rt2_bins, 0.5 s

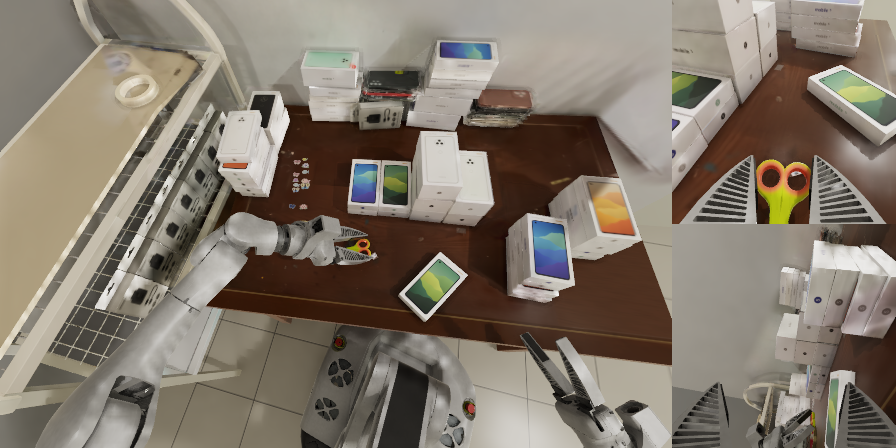R 313 -163 130, 68 73 10, 16 -2 -99, 119. L 384 249 53, 45 -63 -63, -82 -58 -1, 55. Base. Camera 126 163 756, 37 24 -90, 42 -90 -7

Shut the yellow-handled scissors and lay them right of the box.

0 128 128 128 128 128 128 0 143 86 142 130 129 162 149 128 128 128
